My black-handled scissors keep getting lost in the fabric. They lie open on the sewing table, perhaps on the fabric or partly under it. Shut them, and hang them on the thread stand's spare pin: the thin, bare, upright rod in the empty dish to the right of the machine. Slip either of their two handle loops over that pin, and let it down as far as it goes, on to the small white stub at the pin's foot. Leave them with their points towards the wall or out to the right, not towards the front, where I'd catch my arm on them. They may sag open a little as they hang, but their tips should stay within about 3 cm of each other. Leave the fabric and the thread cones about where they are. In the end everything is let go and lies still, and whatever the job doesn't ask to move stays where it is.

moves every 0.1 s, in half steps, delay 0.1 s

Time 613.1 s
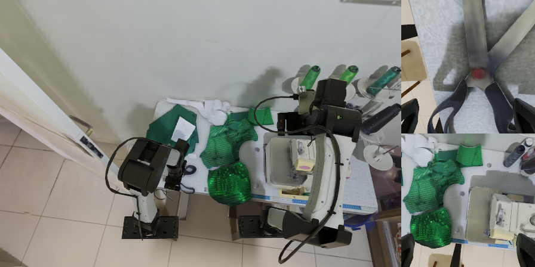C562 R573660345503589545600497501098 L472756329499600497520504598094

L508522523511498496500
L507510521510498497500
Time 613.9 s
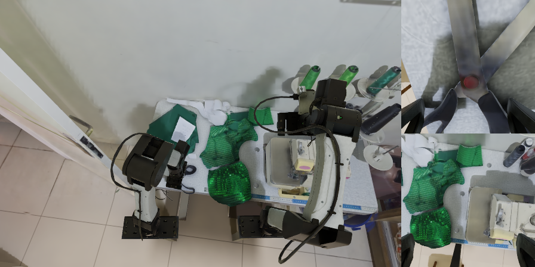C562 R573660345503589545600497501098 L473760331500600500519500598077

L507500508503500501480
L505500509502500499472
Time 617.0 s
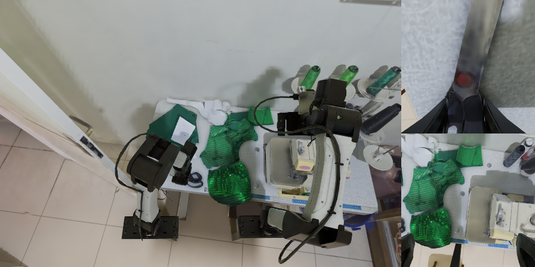C562 R573660345503589545600497501098 L479760331501600502524498597036

L498502497
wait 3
R487512501507494501500 L499482498
R475524500512486500500 L499464498
R442550502529470502500 L506418506500502500490
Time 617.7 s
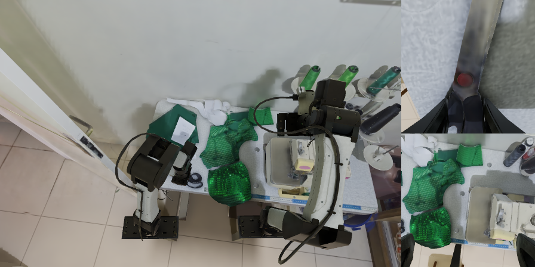C562 R573663344502590545600497501098 L479760330500600500524500597036

R413558507547454506500 L515376519
R390566515561440512500 L536356544504508500490
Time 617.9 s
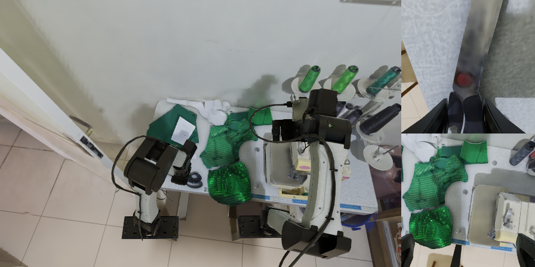C562 R569670342499588547600498507098 L479754331500600500524500597036

R381560529571434518500 L550360552501514502490
R376554541577432524500 L556374551494516506490
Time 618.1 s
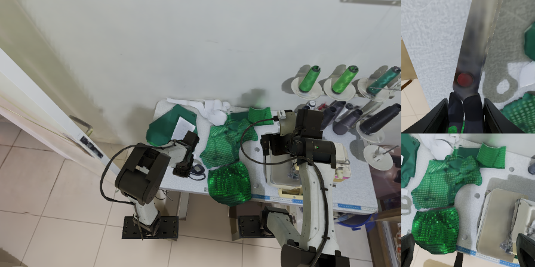C562 R561680340489583554598500520098 L484742338502600505525494597036

R373552543577430528500 L554382548490518508490
R370544542578430534500 L551390547490518510490
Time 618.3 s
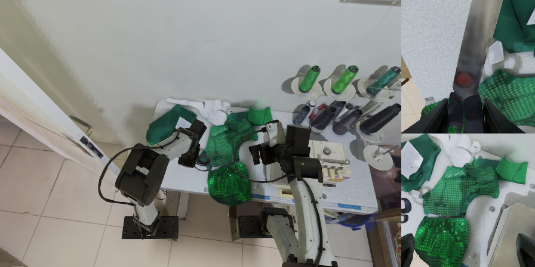C562 R552691340475575562594503535098 L490731345504600508529492595036

R368534539579430539500 L550396545488520511490
R377516534574436539500 L543408536488518511490
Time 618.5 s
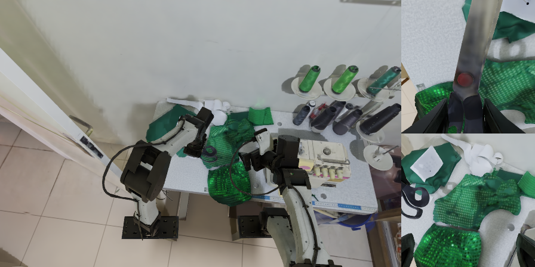C562 R543701342459564565587506549098 L496721352503600508533491594036

R389498532570442539500 L535418531490518510490
R415468531561456532500 L517444511490514510490
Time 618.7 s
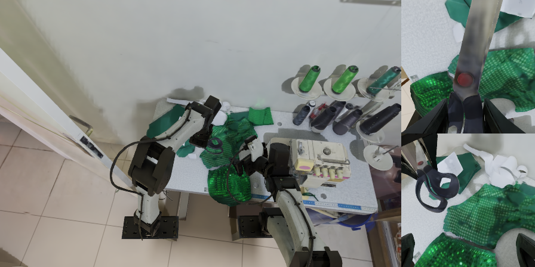C562 R534709342444553564578507562098 L502713358503600508536492593036

R437454526554466527500 L507462501490510510490
R460434522547478519500 L496484489490508508490
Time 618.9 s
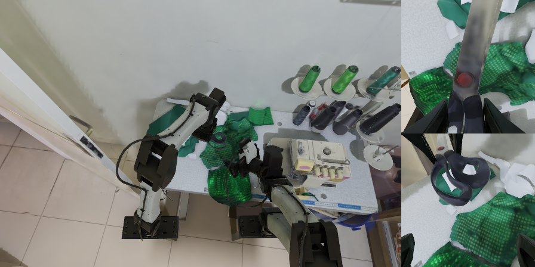C562 R529714344435545561571508570098 L504708360502600507539493592036

R473434517537484514500 L496494489492506507490
R482448508525490509500 L495498491496504505490
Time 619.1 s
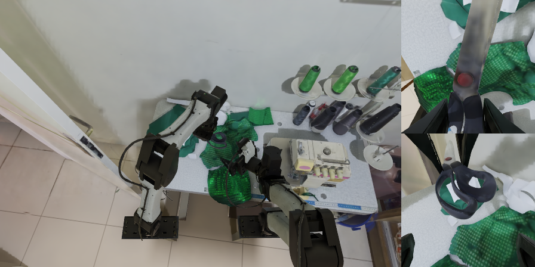C562 R526711346431536562568504573098 L504707360500600505540496591036

R485466502515492506500 L498496497
R487478498507494505500 L502496499
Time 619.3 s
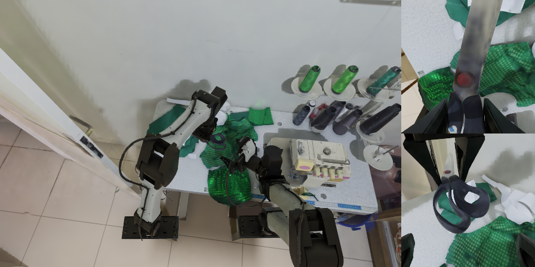C562 R526708347430532563567501574098 L503707359499600503540498591036

R489482497505494504500 L503494501
R492486498505494504500 L504496503
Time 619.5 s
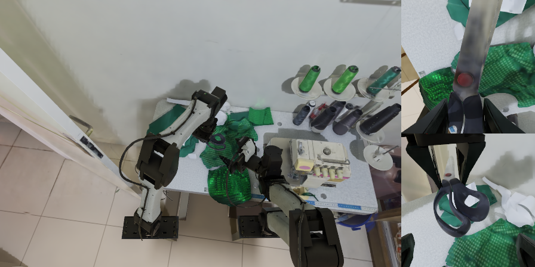C562 R525707347429531563566500575098 L503707358498600502541498591036

R495488498 L504496503
R497492499
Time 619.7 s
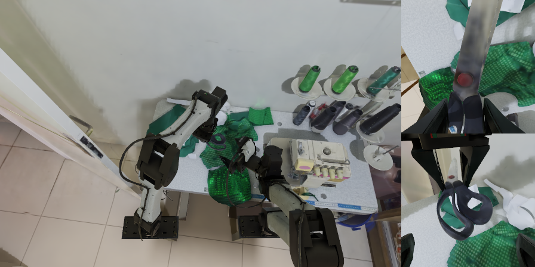C562 R524706346427529562565500576098 L503707359498600503541498591036

hold
hold
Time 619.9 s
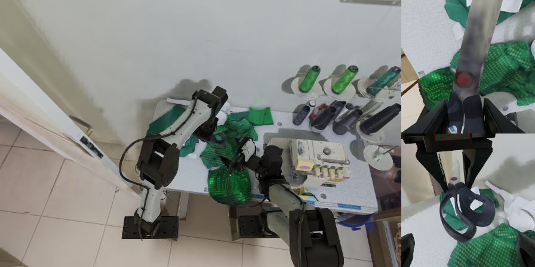C562 R524705346427528562565500576098 L504707359499600503542498591036

hold
hold
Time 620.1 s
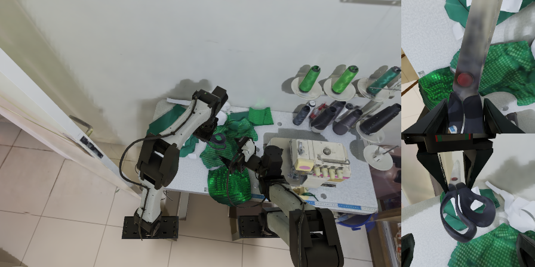C562 R524705346427528562564500576098 L504707359498600503542498591036

R489502513502500499500
R478506522505498497500
R460510538505498497500
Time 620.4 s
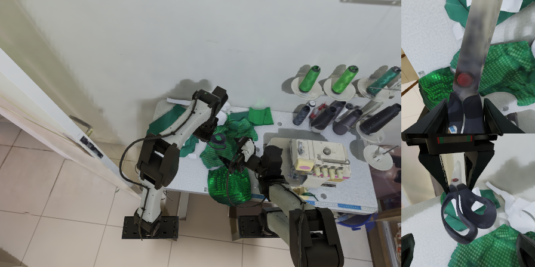C562 R523706346426528561563500577098 L504707359498600503542498591036

R453506556510502497500
R454494562512506498500
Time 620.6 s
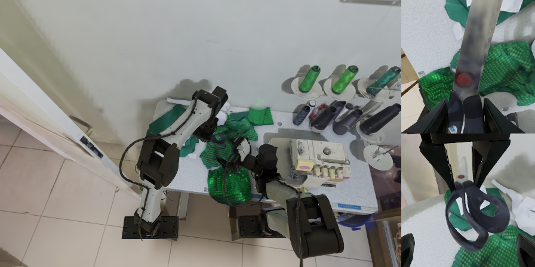C562 R519709347424530558561501580098 L504707359498600503542498591036

R463488562513510499500
R476484548512510500500
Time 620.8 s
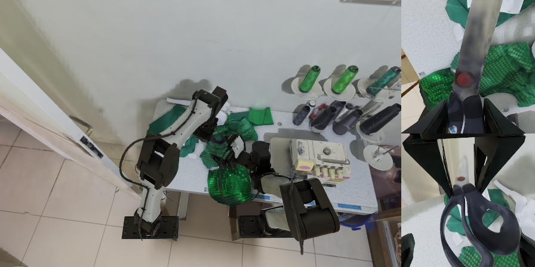C562 R514710351424530557560500580098 L503707359498600503542498591036

R485486538509508500500
R497492527504508500500
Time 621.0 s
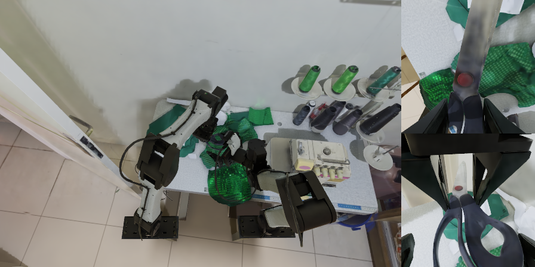C562 R512708353424528558560498580098 L503707359497600503542498591036

R502498520502508499500
R504502516502506499500
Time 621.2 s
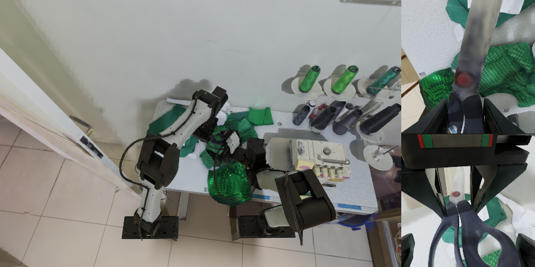C562 R511707355424527559561497579098 L503707359497600503542498591036

R503504514
R502504512
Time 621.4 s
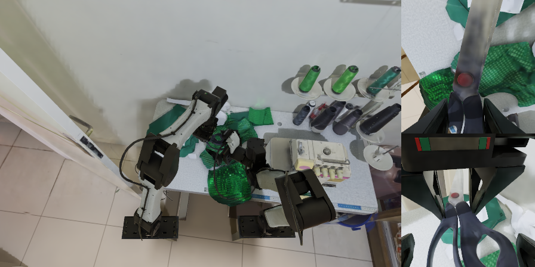C562 R511707355424527560561497579098 L503707359498600503542498591035

R502504512
R503502510
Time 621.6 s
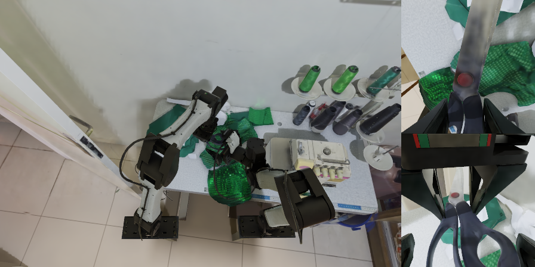C562 R511708355424527560561497579098 L503707359498600503542498591035

R502500508
R500500504
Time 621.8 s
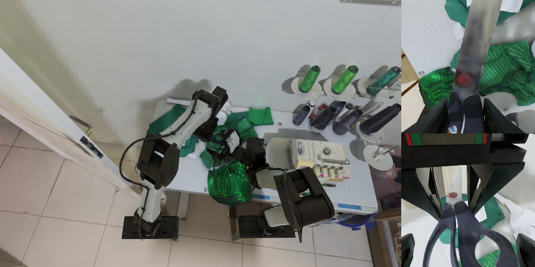C562 R511708356425527561562496578098 L504707359498600503542498591035

hold
hold
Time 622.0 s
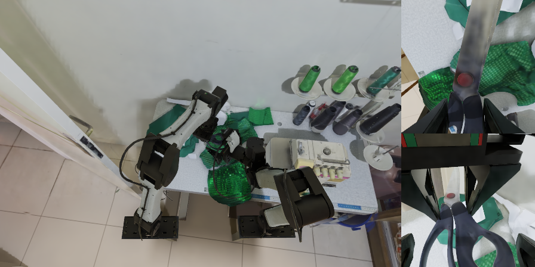C562 R512708357426527561563496578098 L504707359498600503542498591035

hold
hold
